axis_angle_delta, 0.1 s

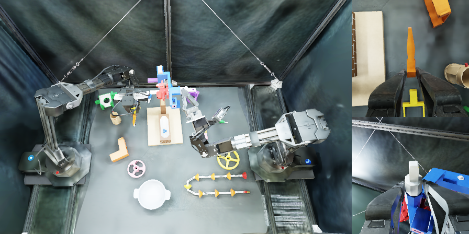R 155 -53 386, 87 31 37, 38 3 -92, 24. L 217 170 83, -53 -1 -85, -4 100 2, 12. Camera -251 -6 1043, 43 -2 -90, -2 -100 2

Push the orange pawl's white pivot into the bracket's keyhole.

right position: 0.0 0.0 0.0; gripper: 1.8
left position: -1.2 0.9 1.0; rotation: 0.17 0.27 0.95 11.6; gripper: 0.0
